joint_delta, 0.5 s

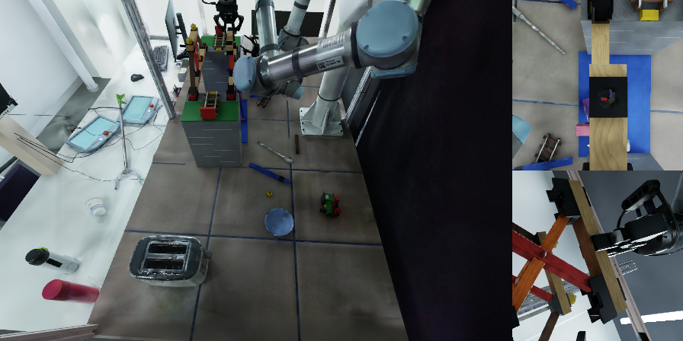R joints 19 -42 74 63 35 -116, 501 -102 453, 76 18 62, -53 -39 76, 48. L joints -55 -174 -85 -42 -124 220, 554 6 518, 2 2 -100, 100 8 2, 31. Camera 384 1118 1019, 2 -57 -82, -100 -5 1

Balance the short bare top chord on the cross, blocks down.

R500500500500500500501 L501501499500500500513
